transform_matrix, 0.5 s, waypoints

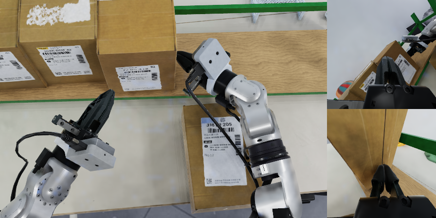R 437 -33 123, 59 76 -26, 79 -61 1, 0. L 306 79 254, 83 -53 15, -28 -64 -72, 0. Camera 79 -10 912, 30 0 -95, 2 -100 0
right matrix: 0.151 0.791 0.593 0.437 0.209 -0.612 0.763 -0.033 0.966 0.009 -0.257 0.123; gripper: 0.000
left matrix: -0.482 -0.275 0.832 0.306 -0.555 -0.639 -0.533 0.079 0.678 -0.719 0.155 0.254; gripper: 0.000

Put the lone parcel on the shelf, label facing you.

right matrix: 0.175 0.771 0.613 0.428 0.243 -0.637 0.731 -0.061 0.954 0.021 -0.299 0.115
left matrix: -0.420 -0.313 0.852 0.310 -0.590 -0.618 -0.519 0.085 0.689 -0.721 0.075 0.234
